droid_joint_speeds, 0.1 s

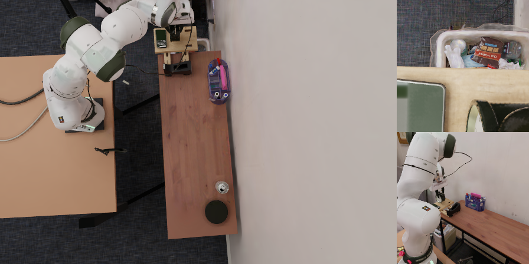R joints 11 31 31 -112 -29 136 16, 467 395 134, 0 0 -100, 100 -2 0, 50. Camera 510 -334 1456, 2 14 -99, 100 -9 1

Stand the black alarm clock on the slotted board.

[0.03, 0.10, -0.05, 0.01, -0.07, 0.08, 0.04, 0.91]
